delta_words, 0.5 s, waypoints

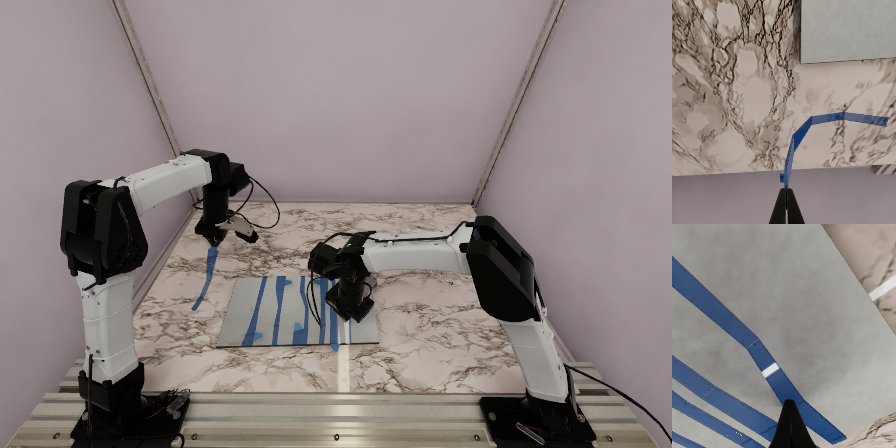R 38 621 370, -3 100 2, 76 4 -65, 0. L -324 512 526, -28 96 -1, -1 -1 -100, 1. Camera 647, 1 64 77, 100 -2 0

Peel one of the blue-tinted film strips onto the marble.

R right 3 down 30 near 2 tipnear 1 tipright 2 L left 78 down 21 near 2 tipnear 5 cw 2 tipleft 21 close 1
